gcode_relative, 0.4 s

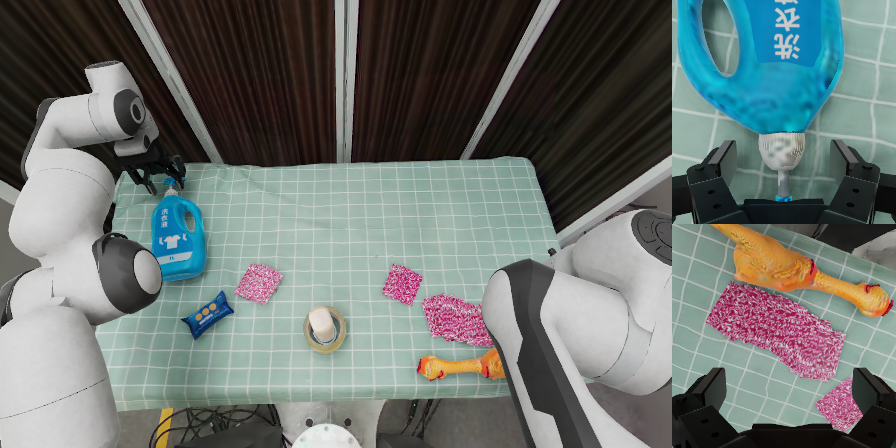R 356 -339 241, 0 0 -100, -43 90 0, 85. L 667 478 55, -35 -9 -93, -26 96 1, 64. Camera 198 -37 890, 42 5 -90, 8 -100 -2

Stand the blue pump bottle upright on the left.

T1 G91 G1 X0.1 Y0.0 Z-1.0 A0.0 B0.0 C0.0 S85.0
T2 G91 G1 X0.2 Y0.2 Z-10.6 A0.3 B-0.7 C0.3 S63.6
